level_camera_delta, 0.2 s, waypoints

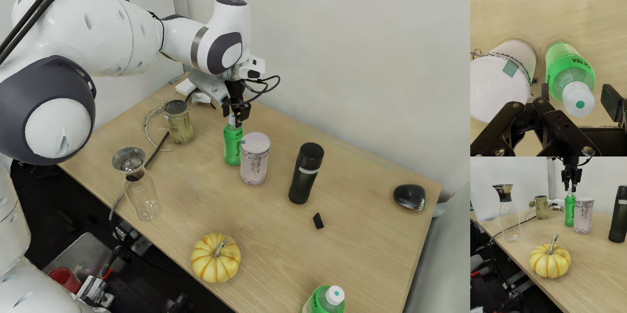R -9 578 661, 0 100 0, -62 0 78, 58. Camera 779, 0 75 66, 100 0 0

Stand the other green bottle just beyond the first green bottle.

R503504505500499500459
